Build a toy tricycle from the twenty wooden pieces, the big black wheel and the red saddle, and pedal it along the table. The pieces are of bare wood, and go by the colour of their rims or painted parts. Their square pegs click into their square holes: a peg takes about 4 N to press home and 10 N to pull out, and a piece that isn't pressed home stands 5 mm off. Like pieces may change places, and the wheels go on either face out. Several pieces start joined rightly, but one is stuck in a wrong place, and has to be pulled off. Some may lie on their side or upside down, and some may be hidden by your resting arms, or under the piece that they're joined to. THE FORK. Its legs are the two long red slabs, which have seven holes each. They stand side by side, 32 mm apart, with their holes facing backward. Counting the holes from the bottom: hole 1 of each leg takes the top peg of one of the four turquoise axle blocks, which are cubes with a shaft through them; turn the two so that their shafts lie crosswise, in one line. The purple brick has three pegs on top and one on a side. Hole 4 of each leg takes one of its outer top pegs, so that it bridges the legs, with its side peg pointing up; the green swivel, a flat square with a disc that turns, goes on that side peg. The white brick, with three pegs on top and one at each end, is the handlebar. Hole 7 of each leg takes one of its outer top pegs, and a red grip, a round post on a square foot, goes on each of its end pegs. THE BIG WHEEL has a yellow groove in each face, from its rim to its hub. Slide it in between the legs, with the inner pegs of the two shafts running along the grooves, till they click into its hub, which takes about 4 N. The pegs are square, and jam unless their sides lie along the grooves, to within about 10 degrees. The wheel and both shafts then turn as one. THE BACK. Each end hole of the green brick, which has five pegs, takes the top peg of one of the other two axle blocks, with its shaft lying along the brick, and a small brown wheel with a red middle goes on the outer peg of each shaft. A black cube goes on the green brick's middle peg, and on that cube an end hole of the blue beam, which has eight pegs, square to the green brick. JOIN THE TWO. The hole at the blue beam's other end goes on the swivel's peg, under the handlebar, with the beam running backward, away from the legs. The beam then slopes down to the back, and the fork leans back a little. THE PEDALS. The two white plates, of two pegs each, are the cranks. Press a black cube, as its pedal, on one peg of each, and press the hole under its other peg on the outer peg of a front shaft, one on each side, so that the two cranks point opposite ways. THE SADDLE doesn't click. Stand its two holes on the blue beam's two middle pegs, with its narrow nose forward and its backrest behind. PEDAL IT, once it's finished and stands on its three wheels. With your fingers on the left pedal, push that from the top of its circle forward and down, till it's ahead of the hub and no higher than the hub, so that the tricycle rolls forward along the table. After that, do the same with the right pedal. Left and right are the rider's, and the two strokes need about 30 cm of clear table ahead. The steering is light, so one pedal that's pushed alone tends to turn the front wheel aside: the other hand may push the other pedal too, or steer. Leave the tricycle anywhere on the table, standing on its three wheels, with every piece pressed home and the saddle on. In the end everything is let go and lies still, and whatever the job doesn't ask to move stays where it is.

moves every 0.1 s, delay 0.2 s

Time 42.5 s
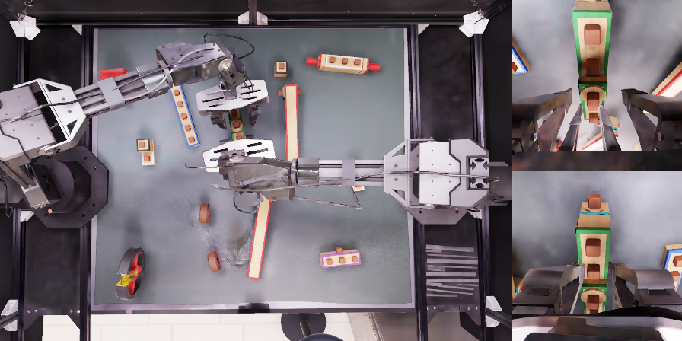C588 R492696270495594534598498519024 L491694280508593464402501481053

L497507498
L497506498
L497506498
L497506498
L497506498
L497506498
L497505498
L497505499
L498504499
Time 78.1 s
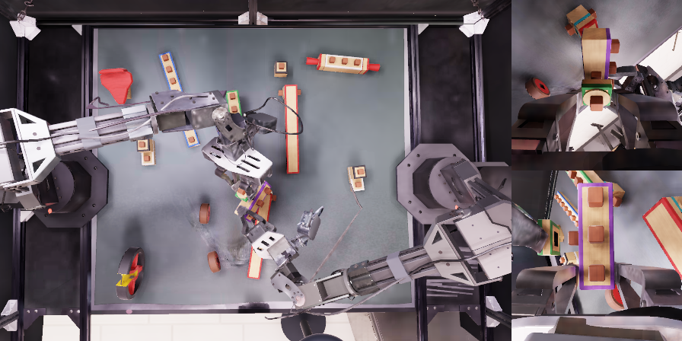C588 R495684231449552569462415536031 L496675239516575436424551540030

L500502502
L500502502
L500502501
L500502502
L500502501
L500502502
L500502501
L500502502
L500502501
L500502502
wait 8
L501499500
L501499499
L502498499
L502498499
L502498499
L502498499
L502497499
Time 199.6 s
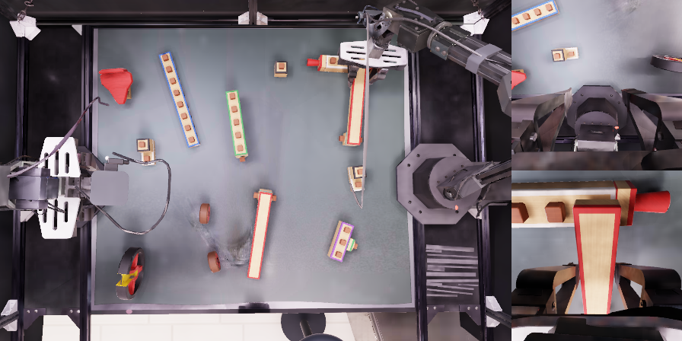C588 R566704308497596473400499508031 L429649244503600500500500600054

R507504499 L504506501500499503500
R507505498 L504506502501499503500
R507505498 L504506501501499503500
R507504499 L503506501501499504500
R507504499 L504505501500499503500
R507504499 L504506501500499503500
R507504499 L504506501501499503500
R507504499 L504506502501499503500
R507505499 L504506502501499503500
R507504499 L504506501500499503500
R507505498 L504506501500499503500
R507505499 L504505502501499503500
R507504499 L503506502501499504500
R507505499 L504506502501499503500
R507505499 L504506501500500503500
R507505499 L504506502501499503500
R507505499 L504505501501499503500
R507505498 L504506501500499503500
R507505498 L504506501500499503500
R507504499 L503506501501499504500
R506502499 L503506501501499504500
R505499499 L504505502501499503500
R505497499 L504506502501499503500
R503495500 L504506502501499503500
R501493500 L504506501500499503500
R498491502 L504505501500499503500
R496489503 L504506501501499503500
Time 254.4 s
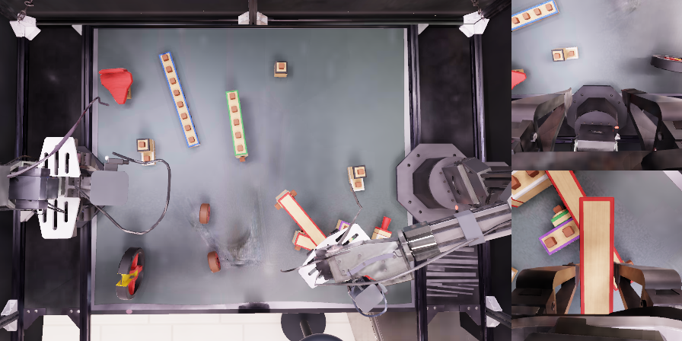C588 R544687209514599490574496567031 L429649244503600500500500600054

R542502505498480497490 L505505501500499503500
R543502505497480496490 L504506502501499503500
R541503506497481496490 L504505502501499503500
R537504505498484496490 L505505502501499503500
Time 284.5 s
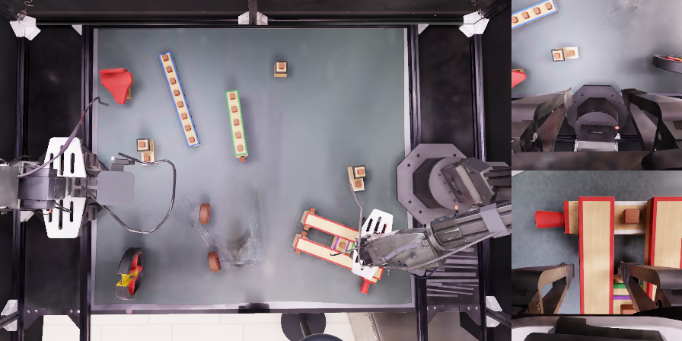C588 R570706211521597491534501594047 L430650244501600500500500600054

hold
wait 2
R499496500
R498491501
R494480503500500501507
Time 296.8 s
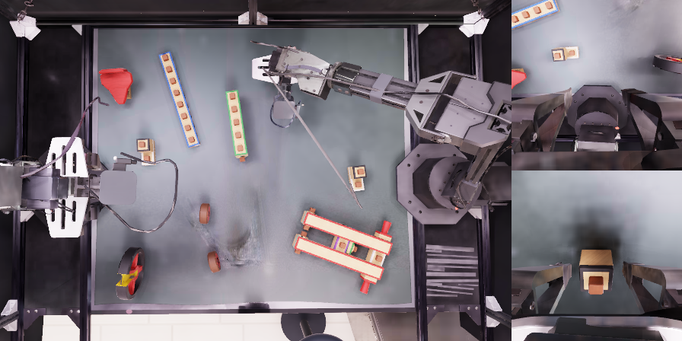C588 R518710319500597525600500500053 L430650244500600500500500600054

R501505502
R501505501
R502506502
R502505501
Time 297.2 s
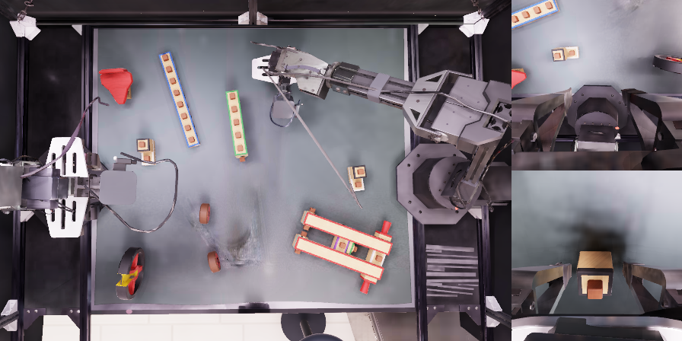C588 R518711320500597526600500501053 L430650244500600500500500600054

R500500500500500500500
R500500500
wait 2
R500501501500500500460
R500501500500500500460
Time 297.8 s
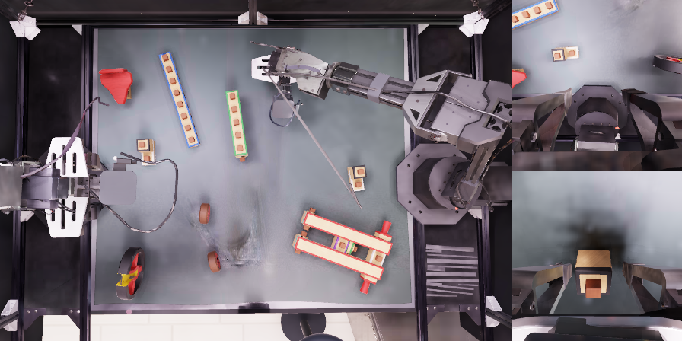C588 R518711320499596526600500501053 L430650244500600500500500600054

R500500500500500500460
R501500500500500500470
R501500500500500500470
R501500500500500500470
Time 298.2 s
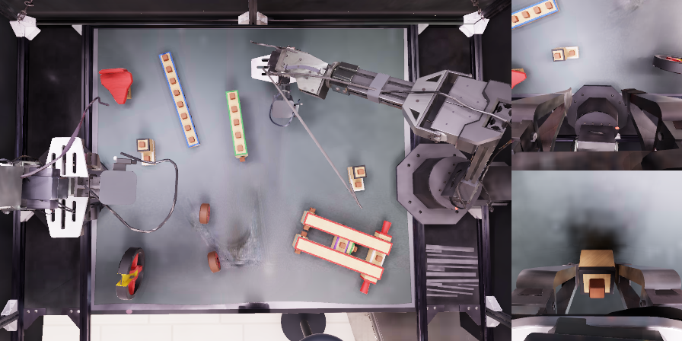C588 R517711320499596526600501501031 L430650244500600500500500600054

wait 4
R501496499
R501492499
R498480496
R493468493500499500490
R481458484501496502490
R470453474502494503490
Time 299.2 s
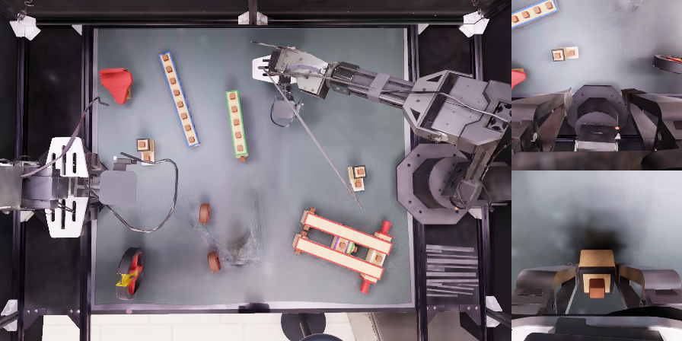C588 R519711320501597525600499501031 L430650244500600500500500600054

R462452464502492503490
R459452459502492503490
R461453461501493503490
R464454464501493503490
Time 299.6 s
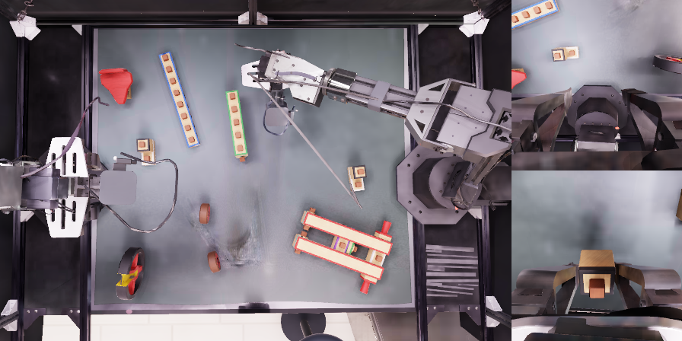C588 R511699311501597525600497507031 L430650244500600500500500600054

R472464472501495503490
R479474480501496503490
R488485489501498502490
R493491495
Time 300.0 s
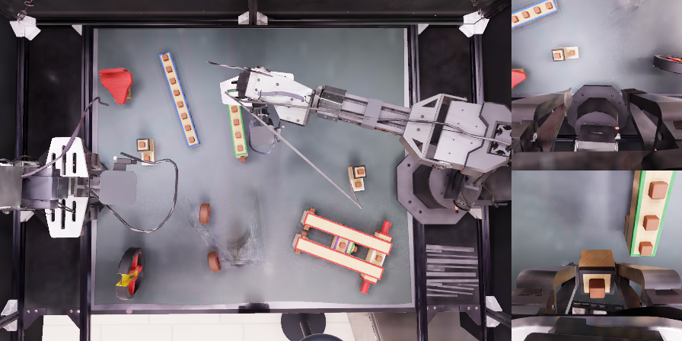C588 R502688301498597525599498513031 L430650244500600500500500600054

R495494497
R495495497
R495494497
R495495497
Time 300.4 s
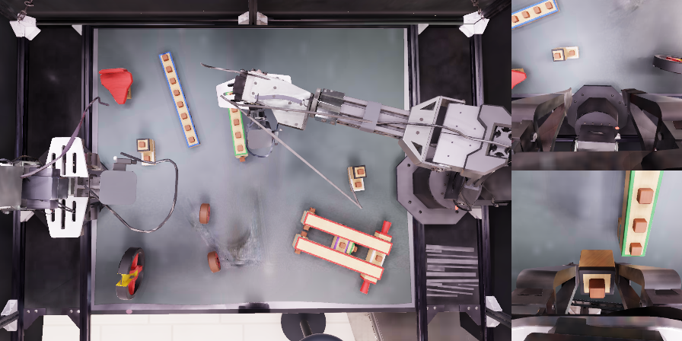C588 R500686299498597525599499514031 L430650244500600500500500600054

R495495497
R495495497
R495495497
R495494497
R495495497
R495495497
R496495497
R497496498
R498497499
hold
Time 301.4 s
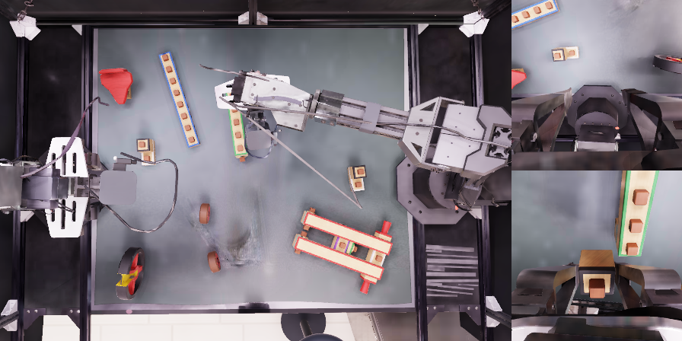C588 R499685298497597526599500515031 L430650244500600500500500600054

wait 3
R498500496
R495501492
R489503480
R485505473
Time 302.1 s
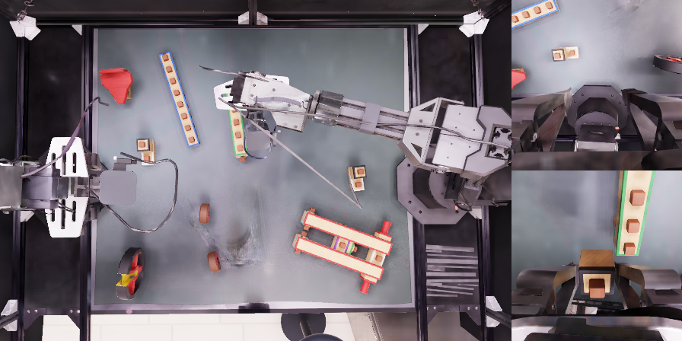C588 R498685298496597526599500515031 L430650244500600500500500600054

R488505477
R490505480
R491505485
R491506485
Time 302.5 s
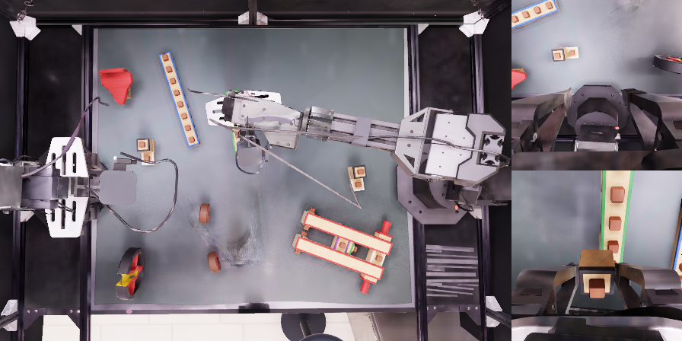C588 R494685290495596526599501516031 L430650244500600500500500600054

R493505487
R495506489
R496506493
R497506496
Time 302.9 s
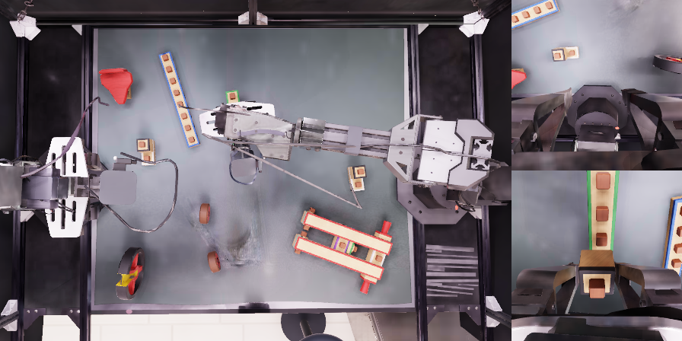C588 R491686285496596526599500515031 L430650244500600500500500600054

R498507498
R500509499
R500510500
R501511500
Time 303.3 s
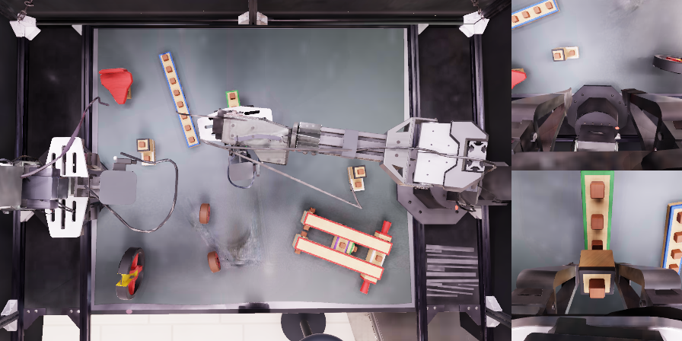C588 R490688283496596526599500515031 L430650244500600500500500600054

R503512499
R503509499
R504508499
R503506499
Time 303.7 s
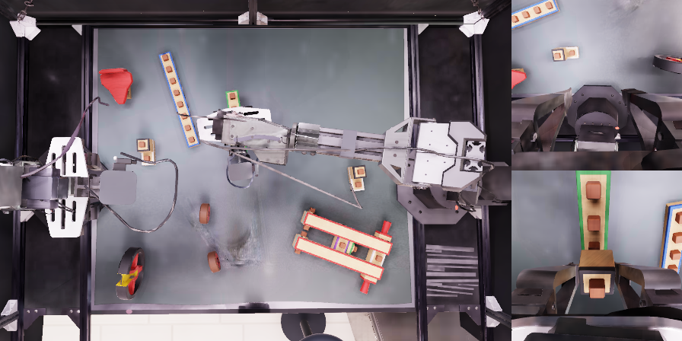C588 R490689283495596526599501515031 L430650244500600500500500600054

R503507499
R503507499
R503506499
R503506499
R503506499
R503505499
R503506499
R503506499
R503506499
R503506499
R503506499
R503506499
R503504499
R502503500
hold
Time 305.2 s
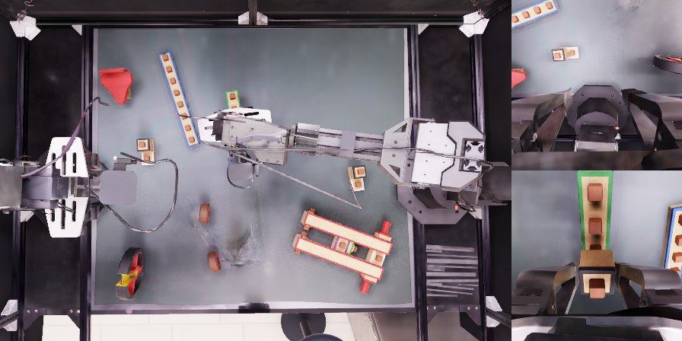C588 R490690283496596526599500515031 L430650244500600500500500600054

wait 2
R501503500
R501505500
R501505500
R500505499
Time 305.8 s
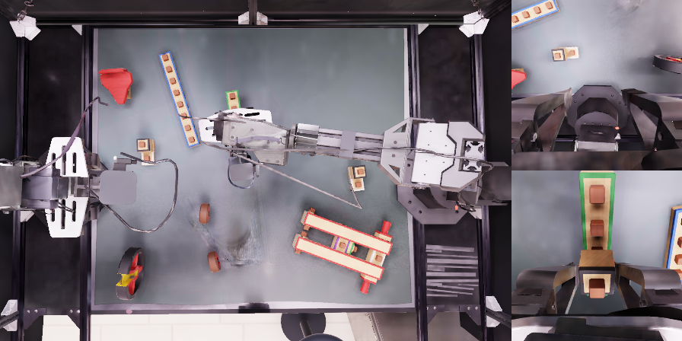C588 R490691283496596526599500515031 L430650244500600500500500600054

R501506500
R500506500
R500505499
R502506500
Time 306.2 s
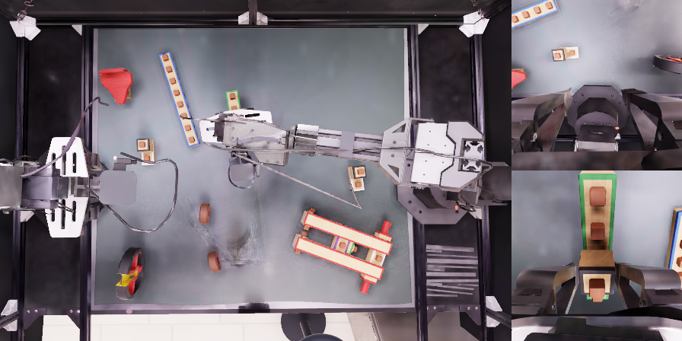C588 R490693283496596526599500515031 L430650244500600500500500600054

R502506500
R502506500
R503504500
R502503500
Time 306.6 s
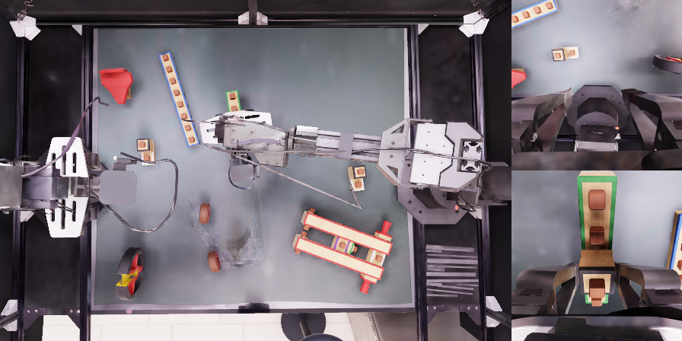C588 R490695283496596527599500515031 L430650244500600500500500600054

R502502500
hold
R502501500
hold
R502501501
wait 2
R502501500
R502502502
R503504504
R503505504
R503507503
R502507503
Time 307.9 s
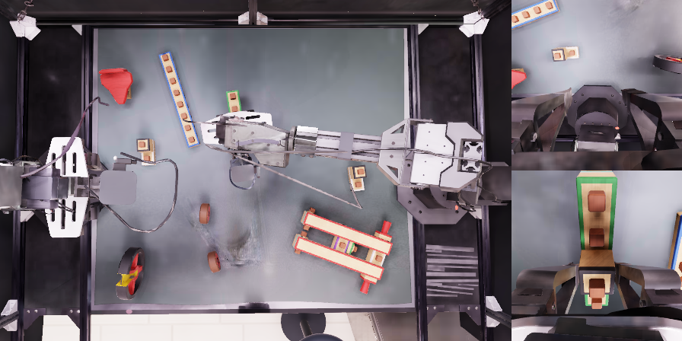C588 R491695283495596527599501515031 L430650244500600500500500600054

R502509502
R502511502
R502511503
R502514503
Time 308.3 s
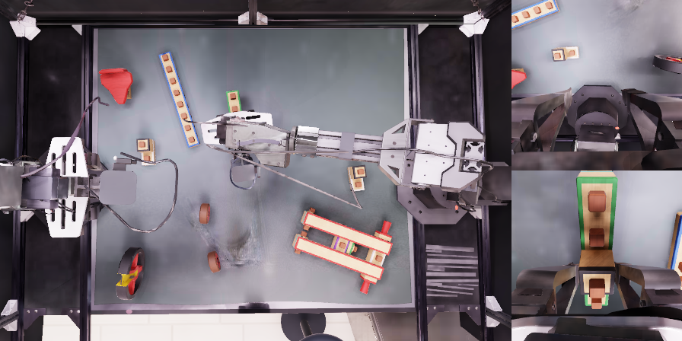C588 R491695283495596527599501516031 L430650244500600500500500600054

R502515503
R502516503
R502517503
R502518503
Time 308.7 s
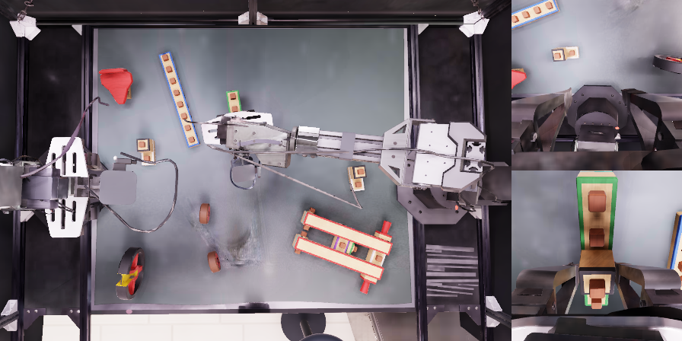C588 R491695283494596527599502516031 L430650244500600500500500600054

R500500500500500500490
hold
R501503500
R501503501
R501503501500500499518
R501503501500500499518
R501503501500500500515
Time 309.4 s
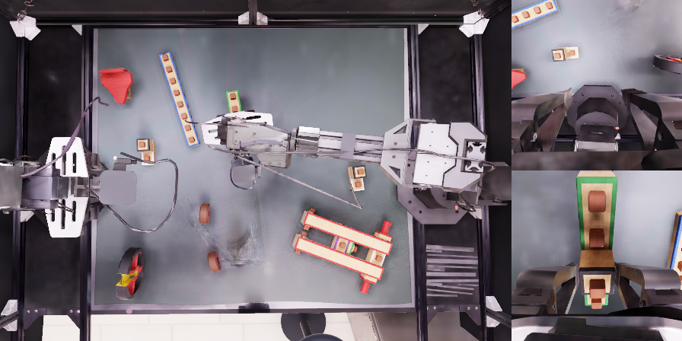C588 R491695283494596527599502516031 L430650244500600500500500600054

hold
hold
R499497502
R499497502
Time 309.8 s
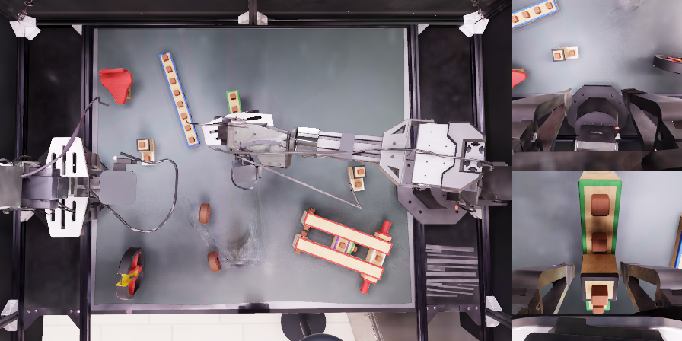C588 R491697283495596527599501516047 L430650244500600500500500600054

R499498502
R499497502
R499498501
R499498502
R499498502
R499498501
R499498502
R499498501
R499498501
R499498501
R499498501
R499498501
R499498501
R499498501
R499498502
R499497501
R499498501
R499498501
R499498501
R499498501
R499498501
R499498501
R499498502
R499498502
R499498501
R499494500 L500493500
R500490499 L500487500
R500478496500500500507 L502471501499499500500
R499466492500499501507 L503460502499498500500
R496463483501494503500 L509463507498493501500
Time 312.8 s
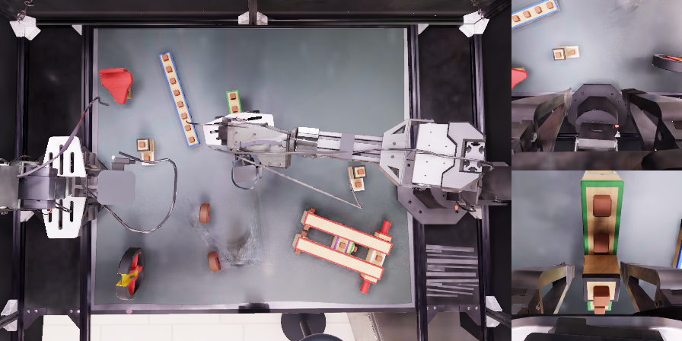C588 R492697283496596527599500515048 L430647244500600500500500600054

R495467475501489504500 L515471511497489501500
R493479466501484504500 L520484515496484502500
R494491462502480503500 L522492516496482502500
R495498461502478503500 L523496516496482502500
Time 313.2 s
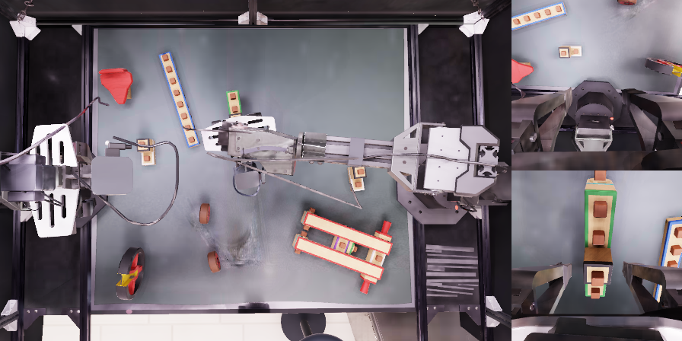C588 R492689279494596527598501520053 L433637246498600499494501600054

R495500462502478503500 L523497516496482502500
R495500463502478504500 L523497516495482502500
R494501463502478504500 L523497516495482501500
R495501462502478503500 L523496516495482501500
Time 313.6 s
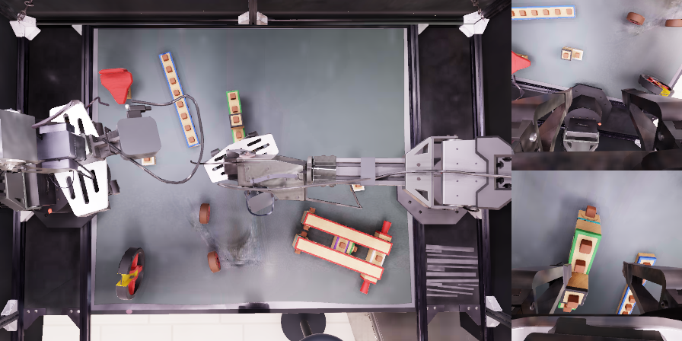C588 R490688265484595525589503546053 L442636252496600493470506595054

R495501462502478503500 L523496516496482502500
R495502461502478503500 L523496516496481502500
R495501461502478504500 L523496516496481502500
R495502462502478504500 L523496516495481502500
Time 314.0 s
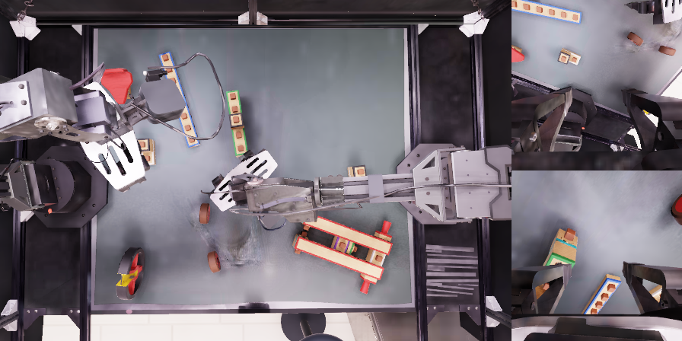C588 R488690252474594522574505567053 L451636258495599486449509586054

R495501462502478504500 L522495516495482502500
R496503461502478503500 L522495516495481502500
R495502461502479503500 L522495516496481502500
R495502461502479503500 L522495516496481502500
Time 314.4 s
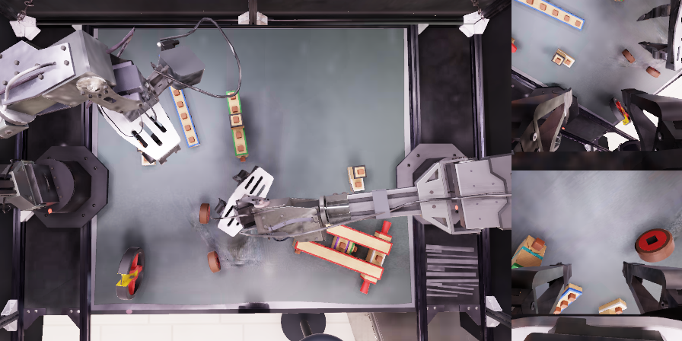C588 R486692240466593516554505584053 L459636263494598480430511571054

R496503461502478503500 L522495516496481502500
R496506461502478503500 L521494516496481502500
R497507462502479502500 L521493516495481502500
R497509461502478502500 L521493515495481503500
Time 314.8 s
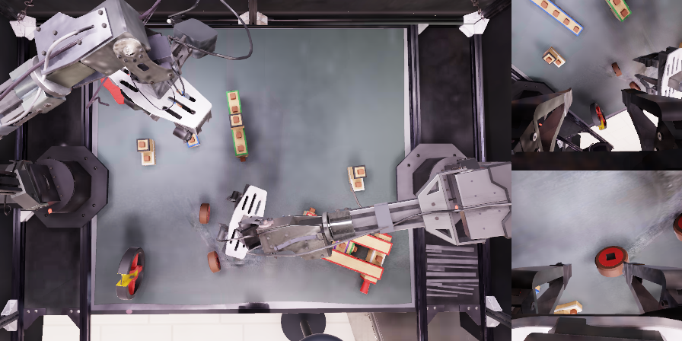C588 R485693228460591509533505594053 L466637268495596474416510554054

R497511461502478502500 L521493515496481503500
R496511461502479502500 L521493515496481502500
R496511460502479502500 L521492515496481502500
R495508461502479502500 L520492516496480502500
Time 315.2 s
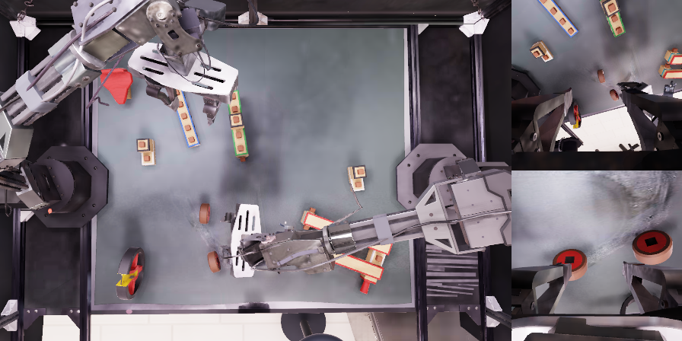C588 R483694214455590499504503600053 L476637275498594467404507529054

R494506462501480502500 L520492516496480501500
R495505471501485502500 L519499515496481502500
R495503479501489502500 L519506515495482503500
R497502488500494501500 L514517511496486503500
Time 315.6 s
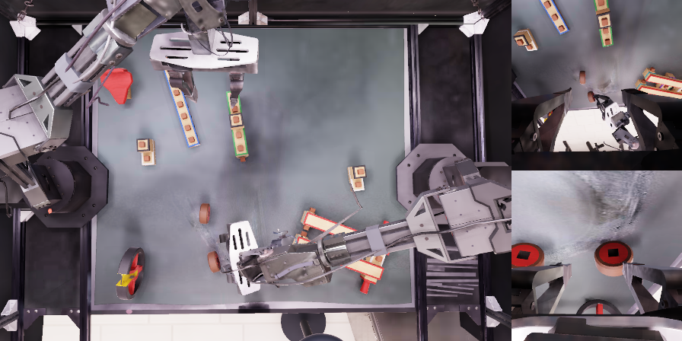C588 R482697202455589490480501598053 L485638280502592462400504503054

R497502493 L509525508498490501500
R498501496 L504520504499494500500
R497500497 L500520500500497499500
R498500497 L496520499501499498500
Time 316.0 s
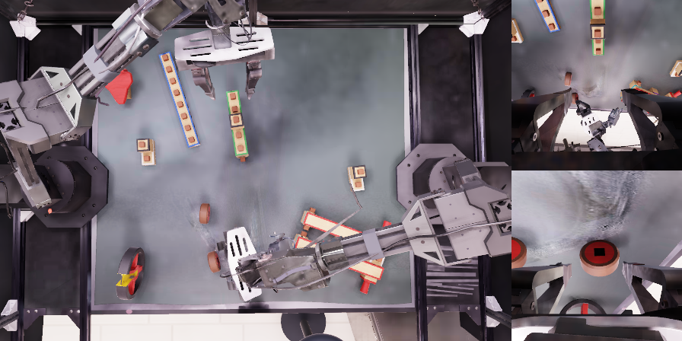C588 R482698199456589487474501597053 L491648285504590457401498487054

R498500497 L495515499502499497500
R498500497 L495516499502499497500
R498501497 L495518499502500496500
R498501498 L495515499502500497500
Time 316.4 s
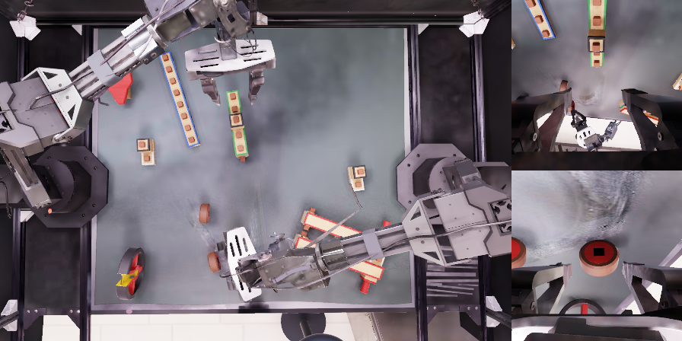C588 R482698199456589487474501596053 L491660285503590457401496485054

R498501497 L496517499502500497500
R498501498 L496520499502500497500
R498501497 L497515499502500497500
R498501498 L497516499501500497500
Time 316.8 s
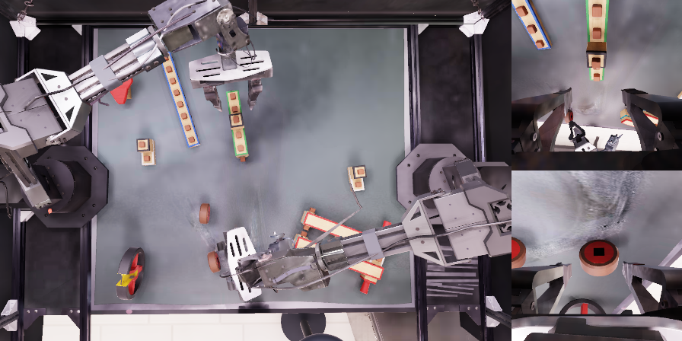C588 R482698199455589487474501596053 L491670285503590457401496485054

R498501498 L497519499501500497500
R498501498 L498518499501500497500
R498501497 L498516500
R498501498 L498514500
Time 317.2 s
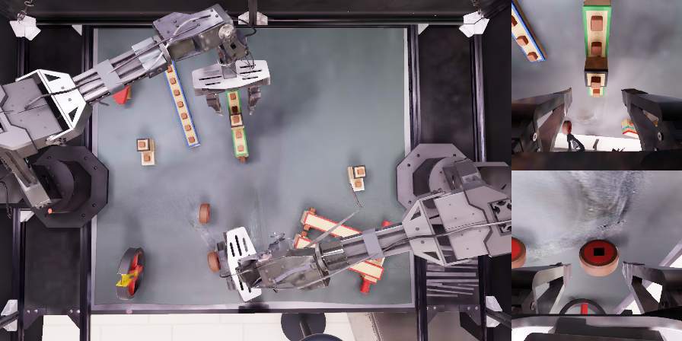C588 R482698199455589487474501596053 L490681285504590457401497485054

R498500498 L497512500
R498500498 L497510500
R499500498 L498506500
R498499498 L498503501
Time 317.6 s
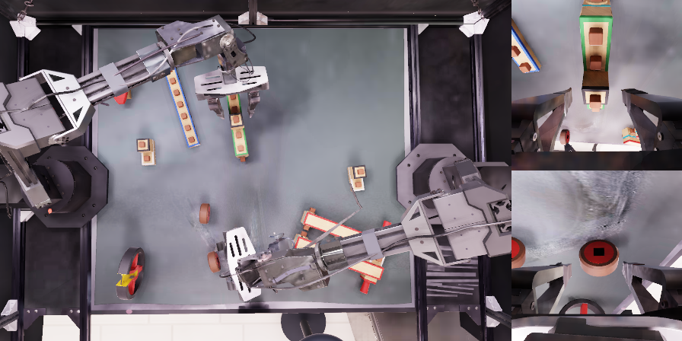C588 R482698199455589487474501596053 L490689285505591458401498485054

R499500498 L498501501
R499500498 L498502501
R499500498 L498502500
R499501498 L498501500
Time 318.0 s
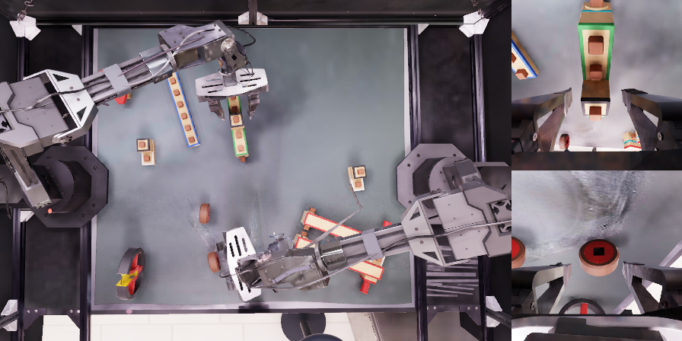C588 R482698199455588487473501596053 L490693285505591458401498485054

R499501498 L498498500
R499501498 L499495500
R499501497 L499494500
R499500498 L499493500
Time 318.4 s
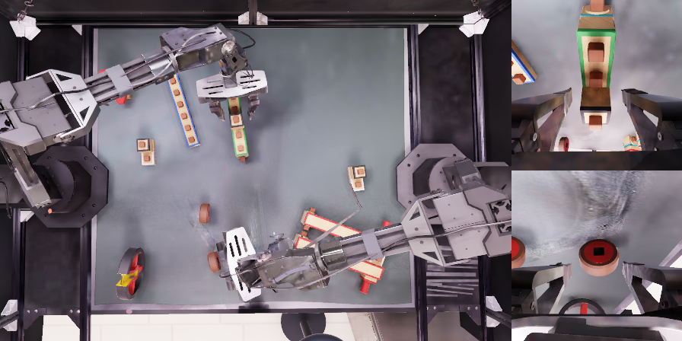C588 R482698199455588487473501596053 L490696285505591458401498485054

R499500498 L498492500
L498492500
R499500498 L498492501
R499501498 L498492500
R499500498 L499492500
L498492500
L498492500
L499492500
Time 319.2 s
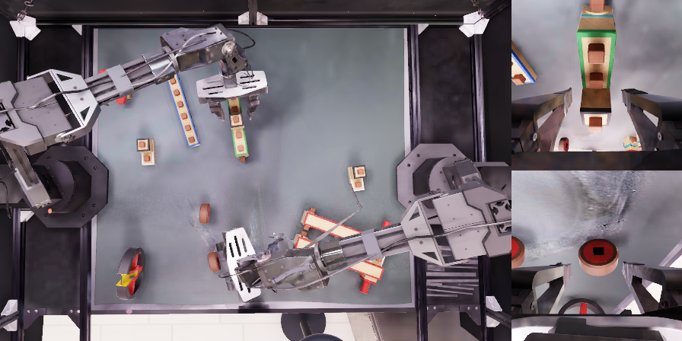C588 R481698198455588486473501596053 L490696285505591458401498485054

L499492500
L499492500
L499492500
L499492500
L499492500
L499492500
L499492501
L499492501
L500494501
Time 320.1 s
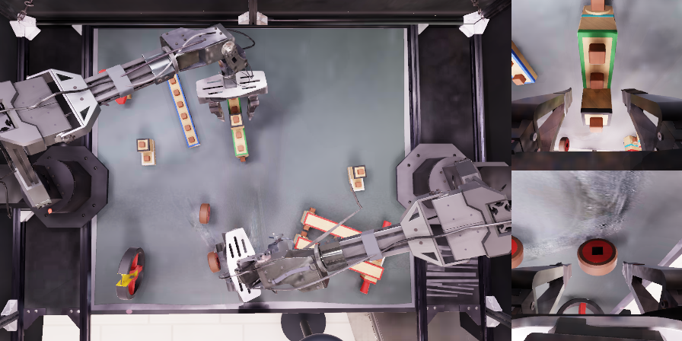C588 R481698198455588486473501596053 L490696285505590458401498485054

L500496500
L500496500
L500496500
L500495500
L500495500
R500501500 L501498500
R498501500 L501502499
R498501499 L501503498
R497502498 L501505497
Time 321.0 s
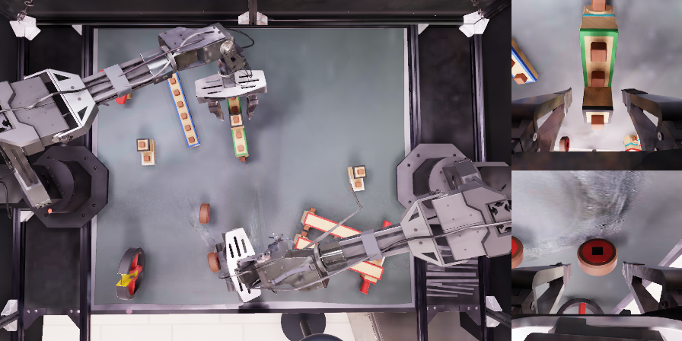C588 R481698198455588486473501596053 L490695285505591458401499485054

R496503499 L501505496
R496504498 L501507495
R497503499 L502505495
R497502500 L502505494
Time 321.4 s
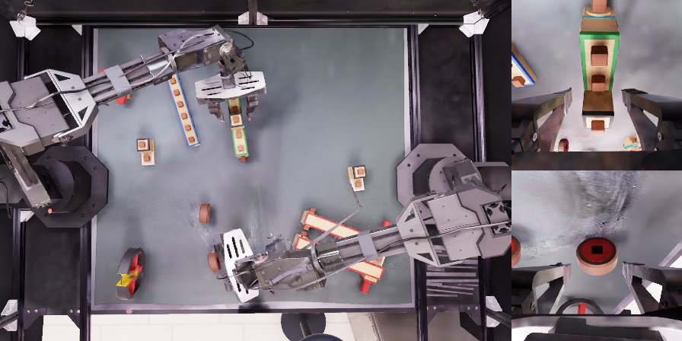C588 R480699198455588486473501596053 L490697284506591458401499484054

R497502500 L502507493
R496502500 L501509492
R496502499 L502510491
R496503500 L502511491
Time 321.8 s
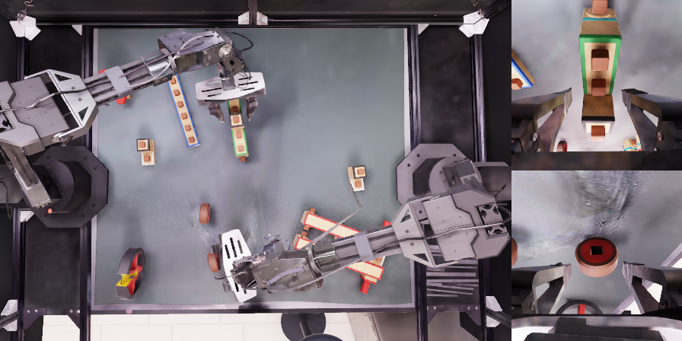C588 R479700197455588486473501596053 L490698284507591458401500483054

R498502499 L502508492
R498501499 L501510492
R497501499 L501511492
R496502500 L501513491
